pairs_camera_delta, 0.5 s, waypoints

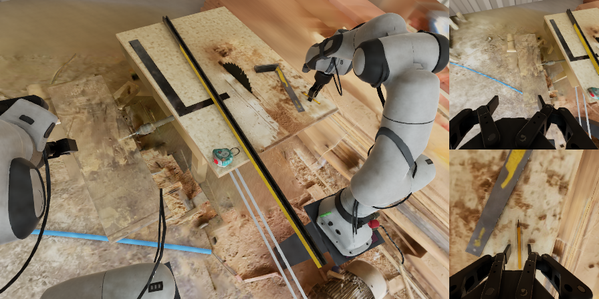R 435 -262 1337, -11 56 82, 67 -57 48, 40. L -415 14 629, -30 6 95, 91 -26 31, 88. Camera 992, 12 -51 -85

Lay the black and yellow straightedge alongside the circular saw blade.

R: position x=-6 y=-24 z=-43 rotation rx=+0.4 ry=+0.1 rz=+0.6 grip=-1 | L: position x=+0 y=+0 z=+0 rotation rx=-0.1 ry=+0.0 rz=+0.0 grip=+1
